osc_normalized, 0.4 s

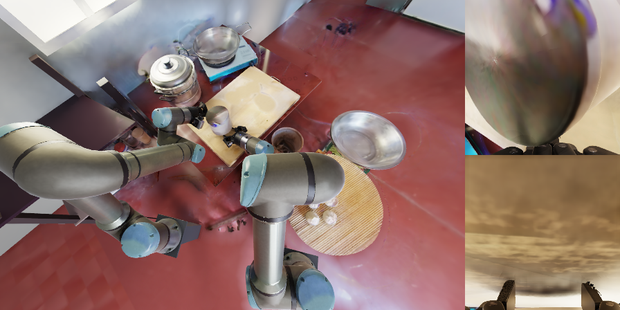R 578 129 221, 46 71 -52, -84 54 0, 60. L 640 251 292, 64 -27 -72, -61 40 -69, 0. Camera 158 -78 1029, 34 17 -93, 22 -97 -10

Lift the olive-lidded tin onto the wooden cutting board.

[0.000, 0.000, -0.004, 0.000, 0.000, 0.000, -0.36, -0.005, 0.003, -0.004, 0.003, 0.005, 0.004, 1.00]
